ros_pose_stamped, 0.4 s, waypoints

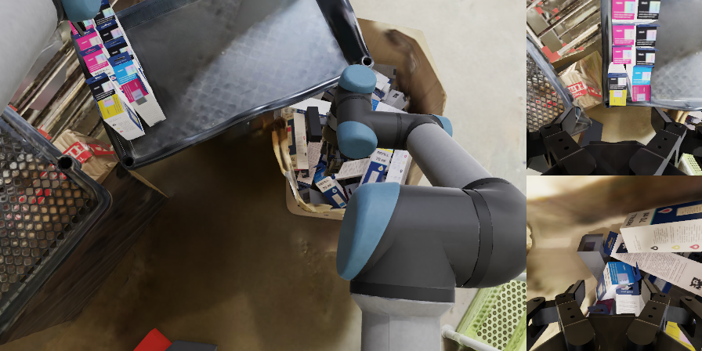R 639 -75 -129, -42 6 -91, 90 15 -40, 65. L 675 440 330, -10 -6 -99, 53 -85 0, 85. Camera 372 62 964, 19 2 -98, 12 -99 0
right_pose: {position: {x: 0.6389, y: -0.0751, z: -0.1294}, orientation: {x: -0.641, y: -0.737, z: 0.116, w: 0.181}}
right_gripper: {position: 0.0648}
left_pose: {position: {x: 0.6751, y: 0.4401, z: 0.3298}, orientation: {x: 0.959, y: 0.276, z: -0.058, w: 0.015}}
left_gripper: {position: 0.0848}

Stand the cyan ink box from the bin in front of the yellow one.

right_pose: {position: {x: 0.6256, y: -0.0855, z: -0.1523}, orientation: {x: -0.662, y: -0.709, z: 0.155, w: 0.187}}
right_gripper: {position: 0.0649}
left_pose: {position: {x: 0.6753, y: 0.4401, z: 0.3299}, orientation: {x: 0.959, y: 0.276, z: -0.058, w: 0.015}}
left_gripper: {position: 0.0850}
